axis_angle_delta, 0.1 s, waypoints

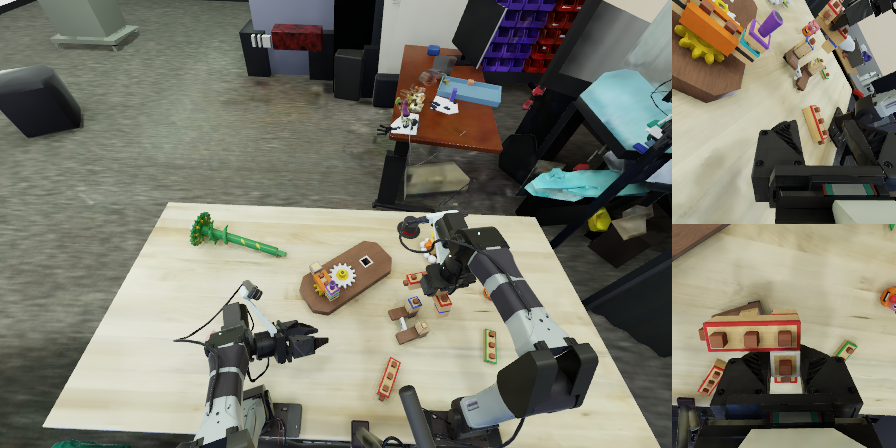R 296 -212 148, 10 -6 -99, 21 -97 8, 31. L 177 118 133, 34 -90 -29, -54 -44 72, 57. Camera -58 76 865, 63 1 -78, 4 -100 2

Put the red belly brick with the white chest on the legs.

right position: -1.1 3.0 1.5; rotation: 0.52 -0.65 0.56 13.7; gripper: 0.0
left position: -0.2 -0.2 0.2; rotation: -0.90 0.36 -0.26 2.2; gripper: 5.8
